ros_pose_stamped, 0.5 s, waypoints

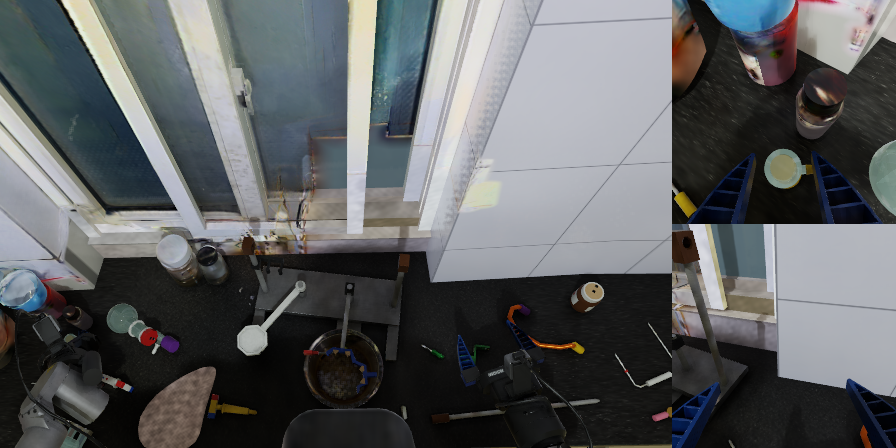R 345 -320 208, 93 25 -26, 27 -96 3, 102. L 384 610 71, 56 43 -71, 61 -79 0, 43. Camera 45 -24 1316, 45 1 -89, -1 -100 -2
right_pose: {position: {x: 0.3453, y: -0.3196, z: 0.2084}, orientation: {x: -0.783, y: -0.117, z: -0.606, w: 0.071}}
right_gripper: {position: 0.1022}
left_pose: {position: {x: 0.3839, y: 0.6098, z: 0.0712}, orientation: {x: -0.875, y: -0.299, z: -0.361, w: 0.124}}
left_gripper: {position: 0.0434}

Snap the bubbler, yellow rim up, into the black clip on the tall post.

left_pose: {position: {x: 0.3858, y: 0.6106, z: 0.0684}, orientation: {x: -0.875, y: -0.299, z: -0.361, w: 0.124}}
left_gripper: {position: 0.0000}
